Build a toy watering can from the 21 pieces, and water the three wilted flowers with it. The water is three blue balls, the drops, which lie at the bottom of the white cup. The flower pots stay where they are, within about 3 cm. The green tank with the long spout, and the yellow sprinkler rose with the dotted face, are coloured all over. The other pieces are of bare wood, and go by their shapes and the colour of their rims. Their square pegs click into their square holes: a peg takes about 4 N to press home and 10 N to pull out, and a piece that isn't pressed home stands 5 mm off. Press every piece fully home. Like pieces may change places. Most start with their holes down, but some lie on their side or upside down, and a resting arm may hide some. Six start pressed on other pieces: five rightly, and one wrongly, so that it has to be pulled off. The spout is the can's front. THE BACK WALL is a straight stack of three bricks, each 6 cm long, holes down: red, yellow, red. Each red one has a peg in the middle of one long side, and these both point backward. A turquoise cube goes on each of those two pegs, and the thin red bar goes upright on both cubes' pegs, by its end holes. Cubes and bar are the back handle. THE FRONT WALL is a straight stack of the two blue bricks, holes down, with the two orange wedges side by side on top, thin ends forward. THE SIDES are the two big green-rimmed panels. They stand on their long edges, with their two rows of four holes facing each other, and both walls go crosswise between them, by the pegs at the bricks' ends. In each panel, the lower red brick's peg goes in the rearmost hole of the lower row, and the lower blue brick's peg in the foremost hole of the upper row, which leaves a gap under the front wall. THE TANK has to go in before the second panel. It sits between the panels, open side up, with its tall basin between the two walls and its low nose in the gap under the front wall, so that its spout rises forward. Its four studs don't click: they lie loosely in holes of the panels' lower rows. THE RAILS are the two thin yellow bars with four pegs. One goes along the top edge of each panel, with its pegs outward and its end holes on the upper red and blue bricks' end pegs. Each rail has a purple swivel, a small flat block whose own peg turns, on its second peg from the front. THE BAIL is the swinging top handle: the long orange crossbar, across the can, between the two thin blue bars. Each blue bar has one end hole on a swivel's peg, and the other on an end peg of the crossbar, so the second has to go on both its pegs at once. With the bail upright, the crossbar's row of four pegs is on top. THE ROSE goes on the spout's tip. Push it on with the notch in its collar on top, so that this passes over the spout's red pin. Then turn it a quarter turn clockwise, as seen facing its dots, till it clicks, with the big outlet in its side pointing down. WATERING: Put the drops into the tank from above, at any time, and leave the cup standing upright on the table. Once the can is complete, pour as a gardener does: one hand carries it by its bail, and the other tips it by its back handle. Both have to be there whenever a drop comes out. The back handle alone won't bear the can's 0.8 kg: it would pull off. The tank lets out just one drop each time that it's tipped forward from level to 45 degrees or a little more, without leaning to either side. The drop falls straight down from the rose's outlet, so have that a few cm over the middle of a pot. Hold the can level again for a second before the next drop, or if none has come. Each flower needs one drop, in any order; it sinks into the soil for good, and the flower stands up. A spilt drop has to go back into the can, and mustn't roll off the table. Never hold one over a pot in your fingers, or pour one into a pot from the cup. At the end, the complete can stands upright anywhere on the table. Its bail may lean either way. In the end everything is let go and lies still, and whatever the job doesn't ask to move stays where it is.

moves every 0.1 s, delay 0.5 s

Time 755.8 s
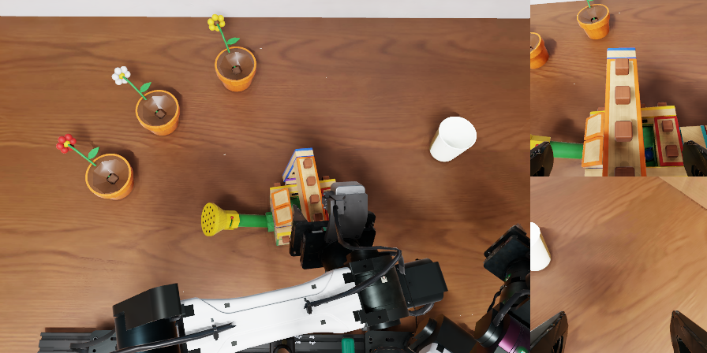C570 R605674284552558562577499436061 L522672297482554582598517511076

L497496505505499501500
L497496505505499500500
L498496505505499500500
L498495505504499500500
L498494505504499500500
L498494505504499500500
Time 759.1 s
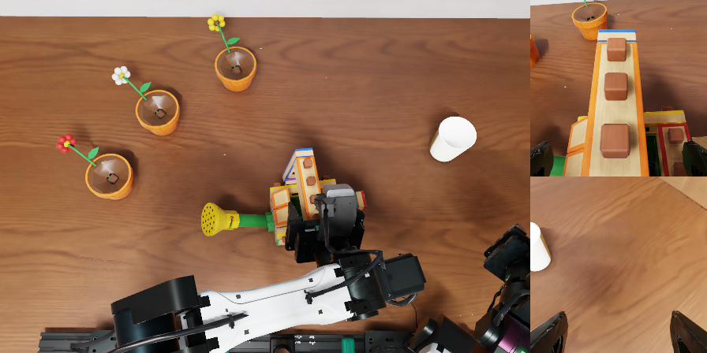C570 R605674284552558562577499436061 L521683302482549586598515512076

L497499502
L497499502
L497499502
L497499502
L498499501
L499498500
L499498500
L499498500
L499498500
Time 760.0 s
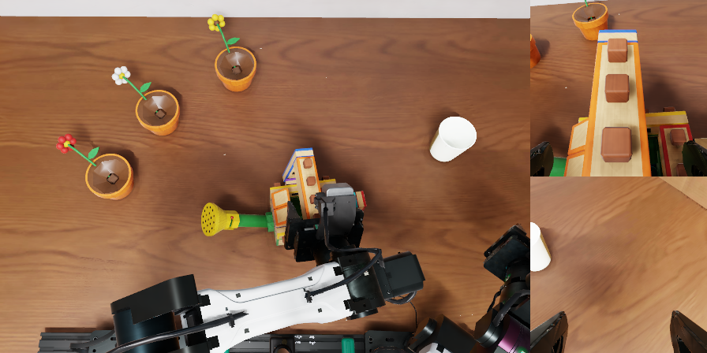C570 R605674284552558562577499436061 L521684302482549585598516512076

L499497500
L499497500
L499497500
L500497500
L499497500
L500497500
L500497500
L500497500
L500497500
L500497500
L500497500
L500497500500500499460
L500497499500500499460
L500498499500500499460
L500498499500500499463
L500499499500501499469
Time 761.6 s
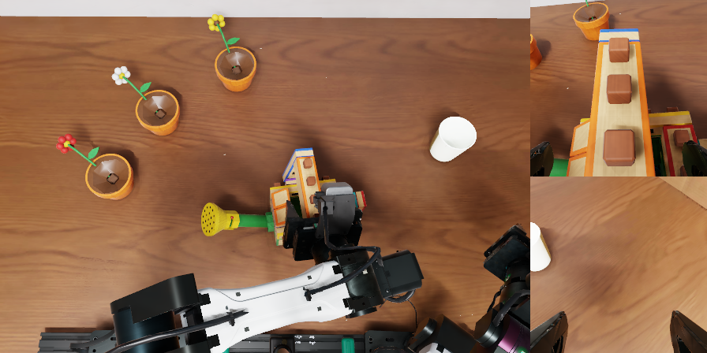C570 R605674284552558562577499436061 L520684302481549585598517512076

L500499499500501499469
L500499499500500500469
hold
hold
L502499500
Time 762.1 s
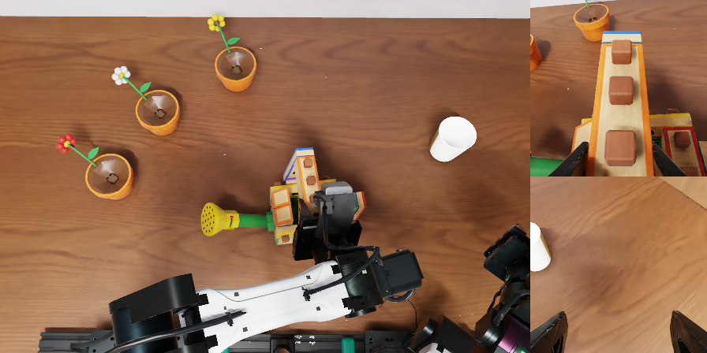C570 R605674284552558562577499436061 L520683303482549585598517512031

L502499500
L502499500
L502499500
L502499500
L502499500
L502499500
L502499500
L502499500
L502499500
L502499500
L502499500
L502499500
L502499500
L502499500
L502499500
L502499500
L502499500
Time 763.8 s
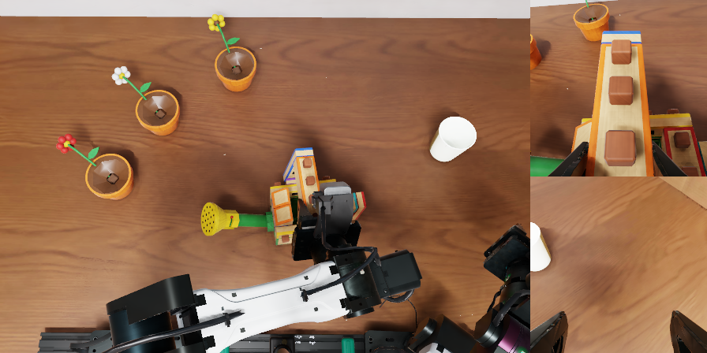C570 R605674284552558562577499436061 L520683302482549586598516512031

L502499500
L502499500
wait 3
L504494501501501498490
L506488502501501496490
L505484501
L504479501
L502472502503500498490
L499465504505500499490
L499456506507500499490
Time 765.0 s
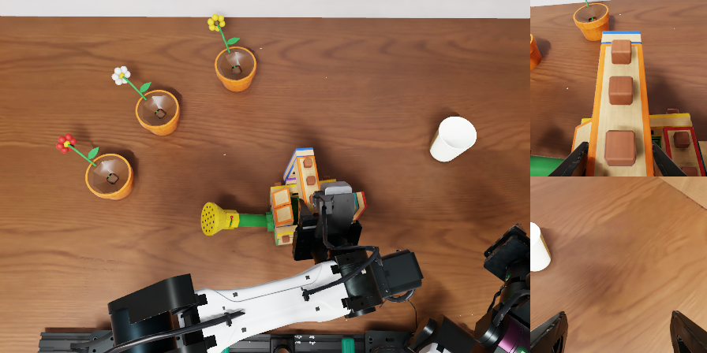C570 R605674284552558562577499436061 L520683302482549585598516512031

L499449507510500499490
L498445508511500498490
L497444509512500498490
L496446509512500499490
L495448509512500500490
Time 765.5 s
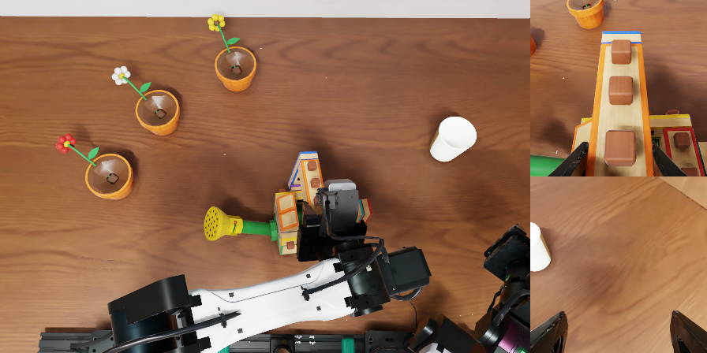C570 R605674284552558562577499436061 L522681300483557581598515510031

L494449509511500501490
L494449509511500501490
L491452511510499501490
L489456513509499501490
L483465517506498503490
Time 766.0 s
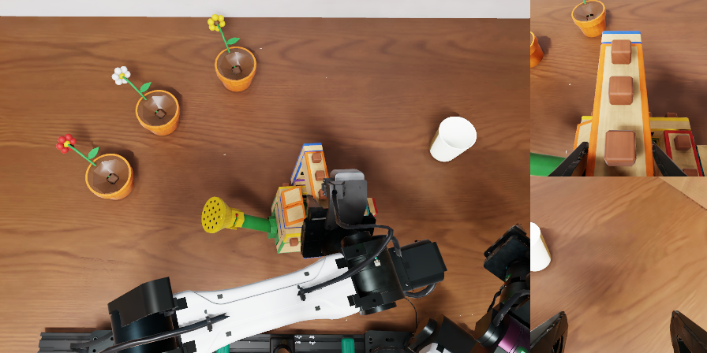C570 R605674284552558562577499436061 L523670300483558580598516509031

L477471521503498504490
L470479523500498504490
L465482524497498504490
L461483522495499503490
L457483519494500502490
